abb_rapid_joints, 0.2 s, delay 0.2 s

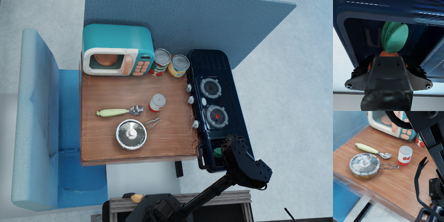R joints -46 20 35 -69 15 -82, 209 -280 33, 10 -51 -85, 98 20 0, 46. Camera -16 248 893, 37 -30 -88, -7 -95 30
MoveAbsJ [-46.3,20.3,35.0,-69.2,14.7,-82.2], vmax, fine, tool0;
g_MoveTo 46.4;

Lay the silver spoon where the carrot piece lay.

MoveAbsJ [-45.4,10.3,33.8,-43.3,21.3,-108.9], vmax, fine, tool0;
g_MoveTo 46.0;
